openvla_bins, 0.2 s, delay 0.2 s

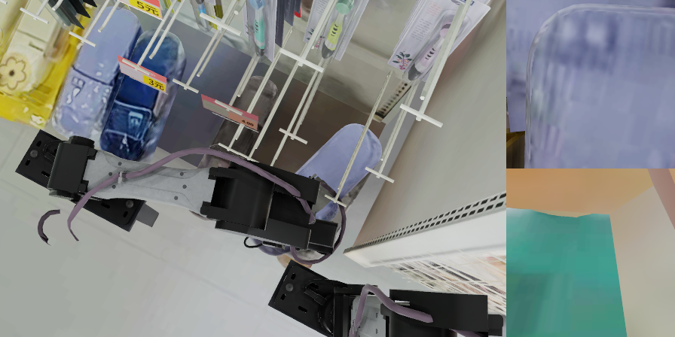R 510 70 678, 40 -62 68, 87 49 -6, 94. L 84 86 1256, 20 -12 97, 68 73 -5, 76. Camera 1477, 0 -18 -98

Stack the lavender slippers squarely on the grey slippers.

128 128 128 128 128 128 255 121 130 137 127 122 129 176
